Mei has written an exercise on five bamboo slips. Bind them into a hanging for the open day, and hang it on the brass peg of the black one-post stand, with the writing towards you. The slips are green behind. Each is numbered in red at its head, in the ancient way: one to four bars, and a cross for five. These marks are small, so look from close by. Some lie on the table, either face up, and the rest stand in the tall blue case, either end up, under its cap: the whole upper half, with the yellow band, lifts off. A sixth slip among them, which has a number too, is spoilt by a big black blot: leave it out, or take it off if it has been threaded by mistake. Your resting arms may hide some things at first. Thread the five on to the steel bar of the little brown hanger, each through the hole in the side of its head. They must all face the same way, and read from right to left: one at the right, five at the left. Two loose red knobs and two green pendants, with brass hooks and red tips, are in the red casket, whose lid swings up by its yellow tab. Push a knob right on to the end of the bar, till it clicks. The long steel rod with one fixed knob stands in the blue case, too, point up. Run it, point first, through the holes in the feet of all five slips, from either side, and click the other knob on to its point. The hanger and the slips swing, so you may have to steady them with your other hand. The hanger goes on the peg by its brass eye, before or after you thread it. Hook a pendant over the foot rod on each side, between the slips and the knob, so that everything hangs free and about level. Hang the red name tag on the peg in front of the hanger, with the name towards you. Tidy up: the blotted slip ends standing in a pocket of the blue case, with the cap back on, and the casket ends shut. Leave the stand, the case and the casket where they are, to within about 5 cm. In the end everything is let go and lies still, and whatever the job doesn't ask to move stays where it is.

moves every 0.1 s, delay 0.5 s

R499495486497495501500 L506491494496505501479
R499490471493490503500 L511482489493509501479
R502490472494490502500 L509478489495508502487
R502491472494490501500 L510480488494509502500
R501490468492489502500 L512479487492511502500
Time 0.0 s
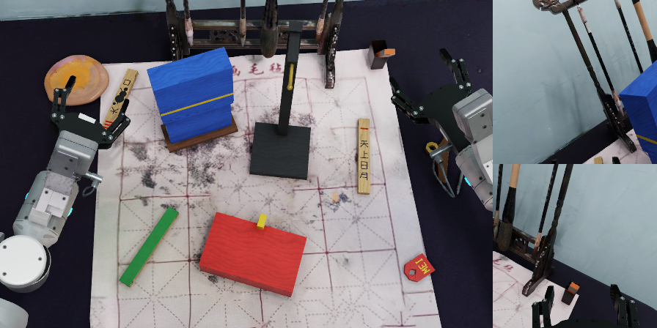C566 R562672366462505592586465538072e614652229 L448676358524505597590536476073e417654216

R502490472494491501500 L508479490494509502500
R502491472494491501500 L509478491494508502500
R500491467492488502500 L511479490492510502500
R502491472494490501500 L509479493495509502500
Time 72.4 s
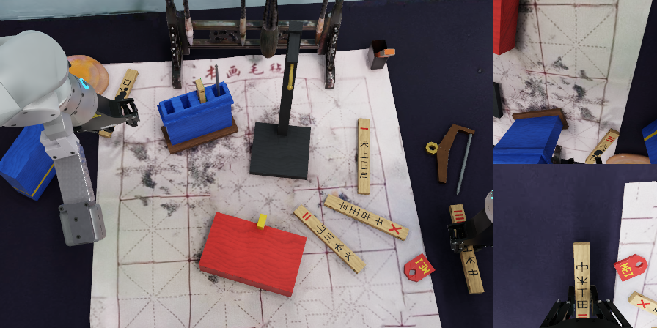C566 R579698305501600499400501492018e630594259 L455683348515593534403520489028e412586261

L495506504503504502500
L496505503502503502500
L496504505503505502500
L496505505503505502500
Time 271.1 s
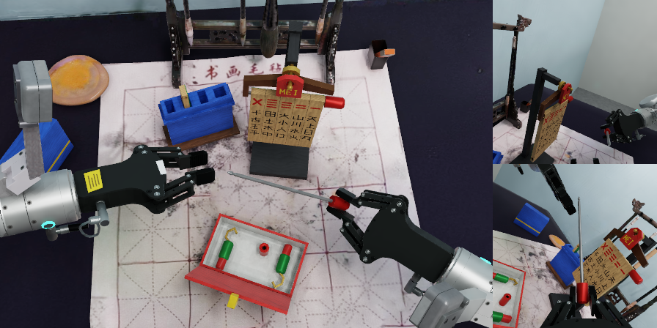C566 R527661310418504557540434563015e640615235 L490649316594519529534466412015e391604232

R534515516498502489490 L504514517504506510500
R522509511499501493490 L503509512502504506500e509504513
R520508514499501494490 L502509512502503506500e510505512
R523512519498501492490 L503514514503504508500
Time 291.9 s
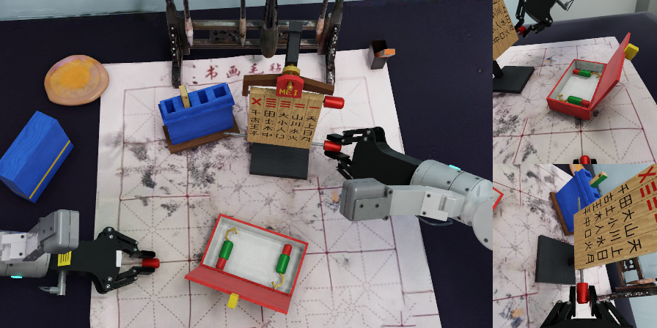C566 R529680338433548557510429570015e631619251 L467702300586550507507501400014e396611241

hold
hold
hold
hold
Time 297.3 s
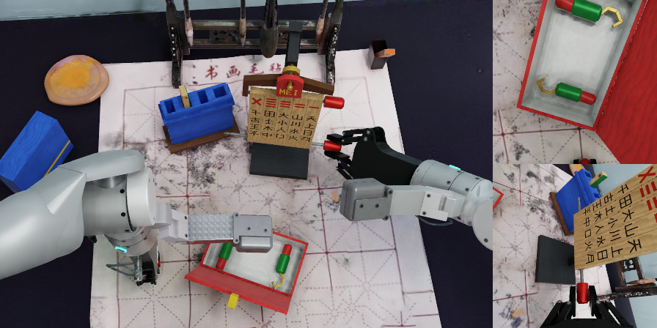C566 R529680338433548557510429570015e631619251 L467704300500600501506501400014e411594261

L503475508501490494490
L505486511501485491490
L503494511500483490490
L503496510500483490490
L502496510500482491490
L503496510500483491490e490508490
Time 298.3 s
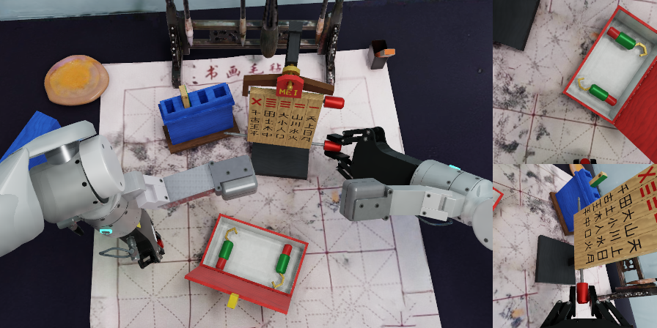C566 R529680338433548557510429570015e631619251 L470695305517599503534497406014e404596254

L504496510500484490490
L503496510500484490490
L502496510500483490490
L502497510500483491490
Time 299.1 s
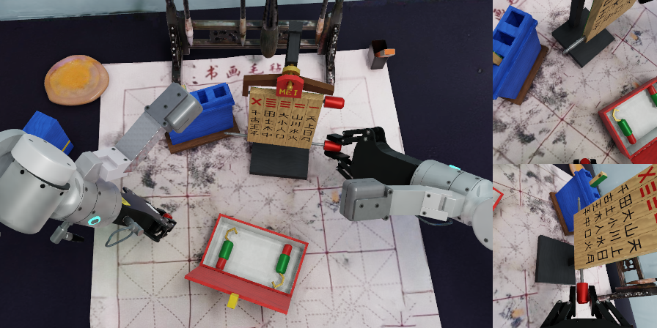C566 R529680338433548557510429570015e631619251 L473691313539590517572482433014e398604245

L502497509500484491490
L503496509500483491490
L503496508500484491490
L503496508500484490490
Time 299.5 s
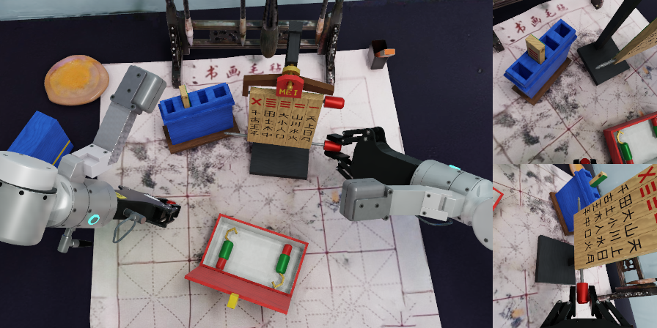C566 R529680338433548557510429570015e631619251 L475689318546584528583471452014e396607241

L503497508499484490490
L503497508499484491490
L503496509500484491490
L504497508500484491490
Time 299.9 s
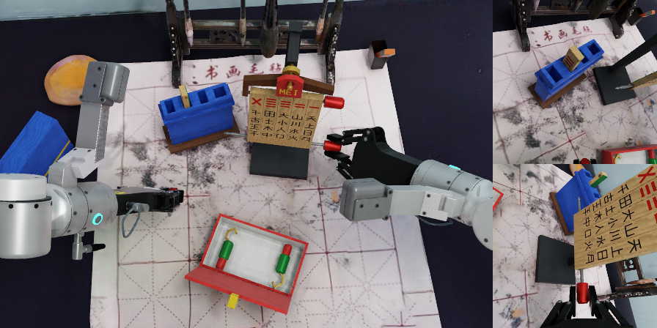C566 R529680338433548557510429570015e631619251 L476688322549577540587459473014e394610238

L504497508500484491490
L505496508500484490490
L505496508499484490490
L505497507499484490490
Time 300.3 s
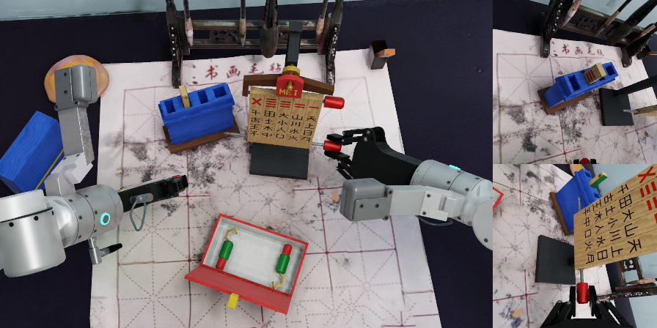C566 R529680338433548557510429570015e631619251 L477686327548570552584446494014e394612236

L506496508500485490490e507521498
L506497508499485491490e508524497
L506497508499484490490
L507497507500484489490
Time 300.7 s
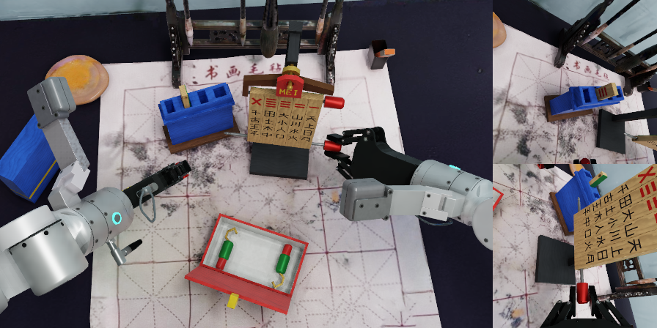C566 R529680338433548557510429570015e631619251 L478684331543564564575435514014e395616236

L506497507500484490490
L506497508499484490490
L506496509499484490490e519531497
L505496509500484490490e522535495
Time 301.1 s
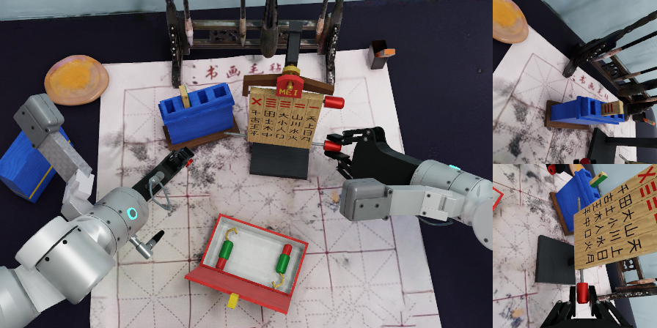C566 R529680338433548557510429570015e631619251 L479682335535558573560426530014e398623236

L505499507499484489490
L505498507499485490490
L504498505500491494490
L505500502500495497490e515517495
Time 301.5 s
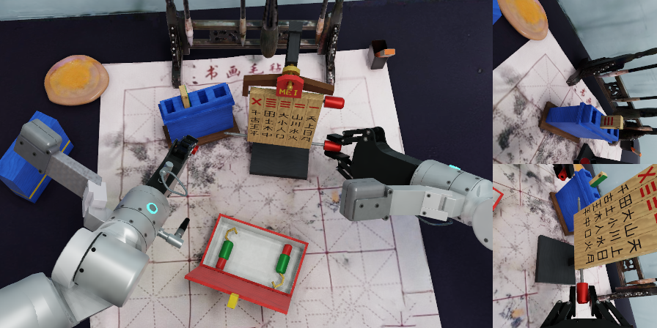C566 R529680338433548557510429570015e631619251 L481680339524553581540418542013e403630238

L505500502500495498490e515518495
L508502500499496496490
L507500501499496497490
L506499502499496497490
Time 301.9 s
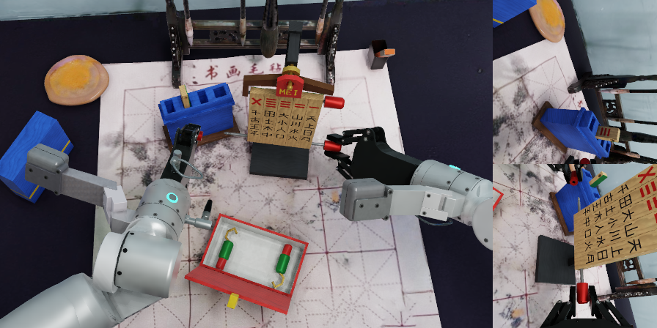C566 R529680338433548557510429570015e631619251 L482679343513551585519414548013e411640238

L505498502500497498490e511509498
L501499501e507507496
L501502499
hold
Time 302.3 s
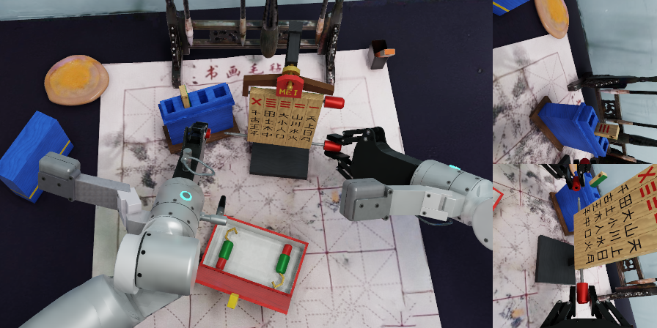C566 R529680338433548557510429570015e631619251 L485679343509551586513414549013e416645237

hold
hold
hold
L503501501500501499490
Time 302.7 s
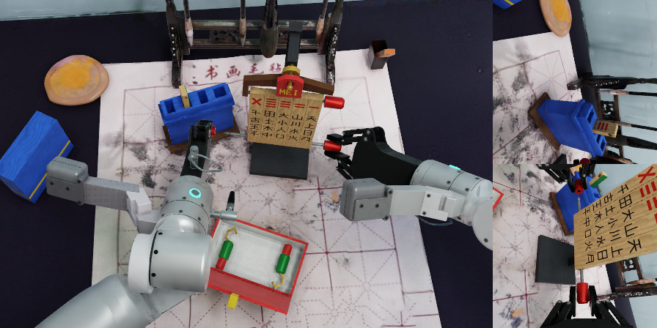C566 R529680338433548557510429570015e631619251 L486679344507550586509414550013e419648238

L506503502499503498490
L507503500
L506500500
L508500499
L509500499e509506500
L509500499e509506499
L511500497
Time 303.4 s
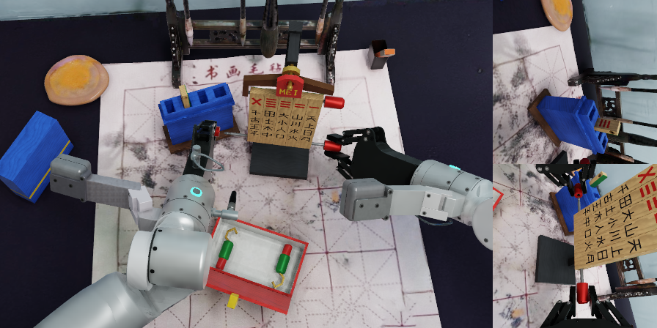C566 R529680338433548557510429570015e631619251 L488679344510551585509414550013e420648238

L511500497
R498500499 L513500496
R498499499 L510500498
R499500499 L507500498
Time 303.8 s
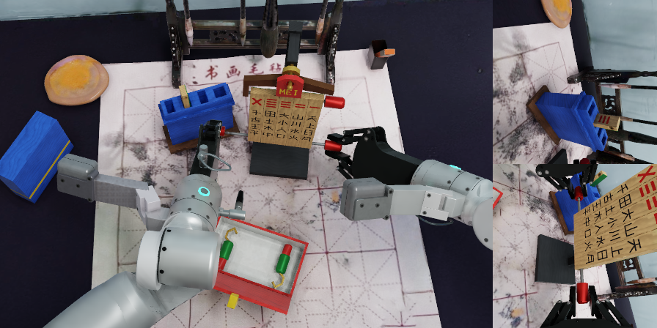C566 R529680338434548558510429570015e631619251 L490680344509551586509414550013e422649238

L504500499
L502500499
L502500499
L502500499
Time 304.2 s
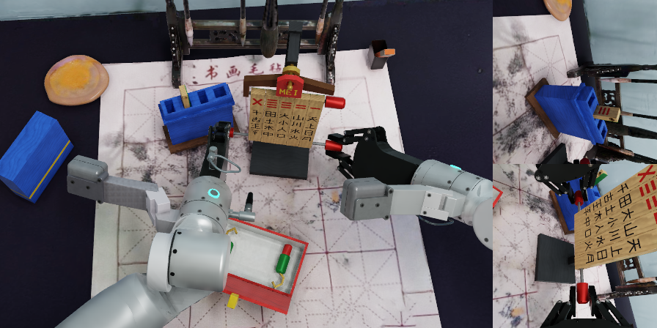C566 R529680338434548558510429570015e631619251 L493680344510551585508414550013e424651238

L502500499
L502500499
L502500499
L502500499
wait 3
L501500500500500500514
L501500500500500500511
L501500500500500500508
R503501502 L496500502
R503501502 L496500502
R503501502 L496500502
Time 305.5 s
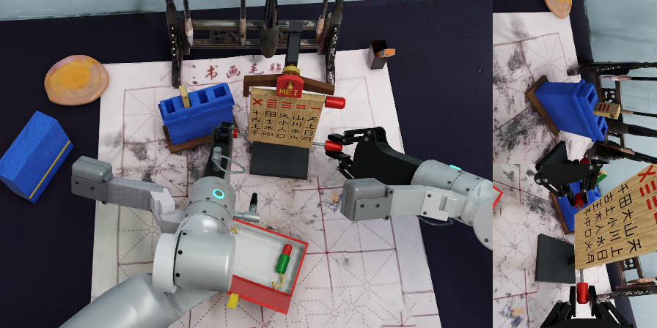C566 R529680338434548558510429570015e631619251 L494680343510551585509414550014e425651239

R503501502 L496500502
R502501502 L497499501
R502500501 L489491490502501502500
R502500501 L481483479504503503500
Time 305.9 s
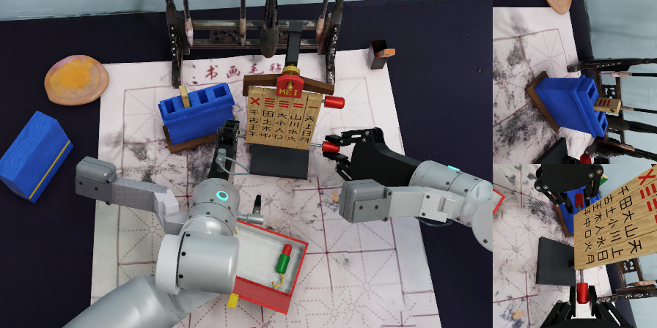C566 R528680338433547557510429570015e631619251 L495680343511551585509414551023e425651239

R502500501 L487486482507507507500
R503501502 L497490490510511510500
R503501502 L503492495510512510500
R502501501 L502493496510512510500
L503493497511512511500
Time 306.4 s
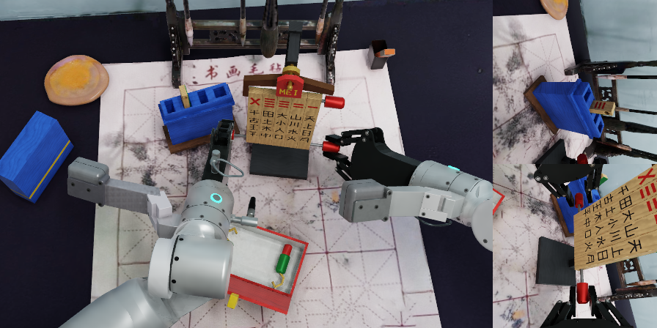C566 R528680338433547557510429570015e631619251 L492677341511549586511413548023e422650238

R502500501 L502493497511511511500
R502500501 L503493497510511510500
L503493497510511510500
L502494497511512511500e490493493
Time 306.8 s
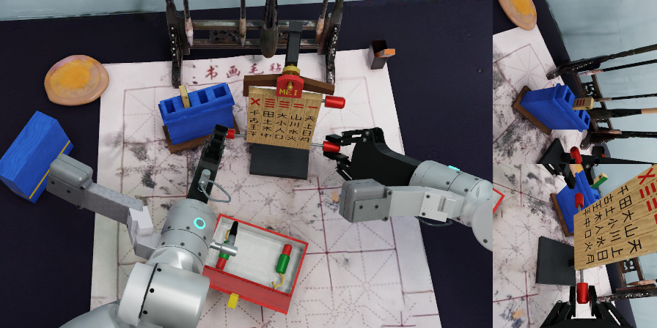C566 R529680338433547557510429570015e631619251 L492672337518539590529410533023e414646233

L502495497511512511500e490493493
L500498497511510510500
L500498497511511510500
L500499497511511510500
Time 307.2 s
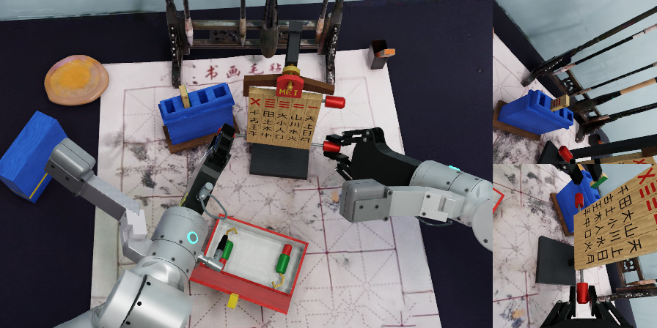C566 R529680338433547557510429570015e631619251 L493668336529528592547412512023e408642232

L499498497512511510500
L500500496512511510500
L499500497512510509500
L500501496511511509500
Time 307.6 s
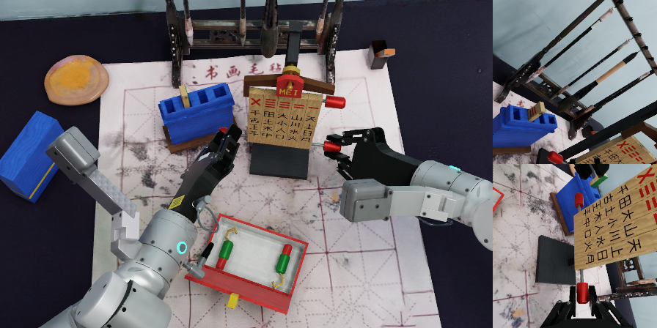C566 R529680338433547557510429570015e631619251 L495665335541518589560421488023e404638230

L499501496511511510500
L498501497512510509500
L499502496512511509500
L499503496512511509500
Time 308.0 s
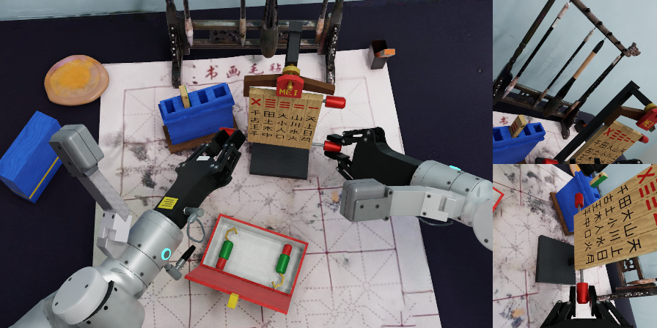C566 R529680338433547557510429570015e631619251 L496663333554509584566434464023e401635229

L498502497512510509500
L498503496512510509500
L498503496513511509500
L498503496513511509500
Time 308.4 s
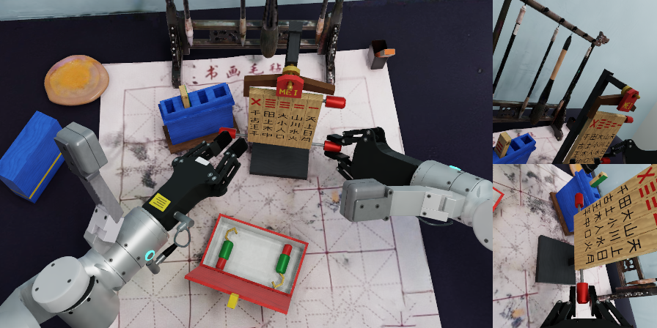C566 R529680338433547557510429570015e631619251 L498662331567503574566451443023e399632229

L500503496512511508500
L501503495512511508500
L501503496512510509500
L500502499507506505500
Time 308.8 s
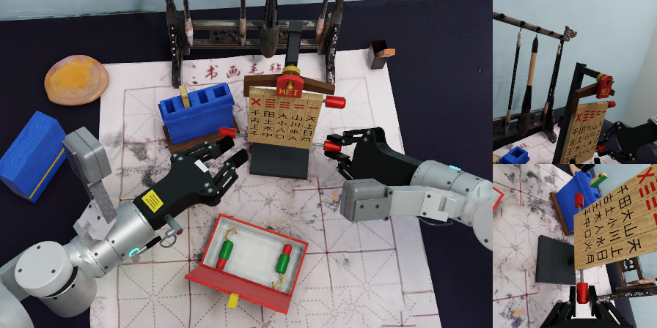C566 R529680338433547557510429570015e631619251 L498663328578500562560472425023e399630231

hold
hold
hold
hold
